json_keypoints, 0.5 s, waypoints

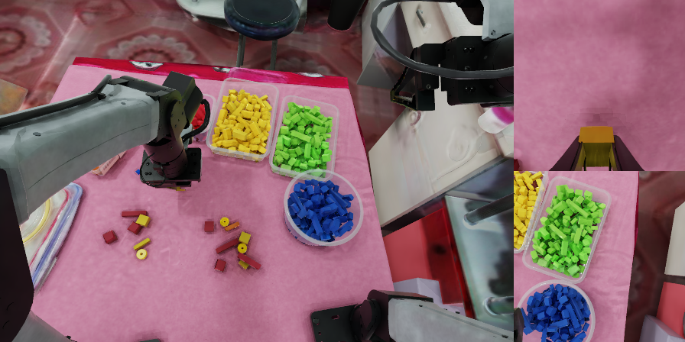R 280 -277 313, 48 -1 -88, -1 -100 0, 98. L 305 91 42, 0 0 -100, -8 -100 0, 17. Camera 66 12 560, 43 -15 -89, -14 -99 9
{"right": {"points": [222.0, -276.1, 418.3, 280.8, -217.9, 313.1, 279.0, -336.1, 313.2]}, "left": {"points": [305.3, 91.2, 161.6, 303.6, 72.3, 41.7, 306.5, 109.5, 41.6]}}

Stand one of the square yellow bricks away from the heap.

{"right": {"points": [222.0, -276.1, 418.3, 280.8, -217.9, 313.2, 279.1, -336.1, 313.3]}, "left": {"points": [305.3, 92.0, 149.5, 303.4, 76.8, 29.5, 306.1, 108.0, 29.6]}}
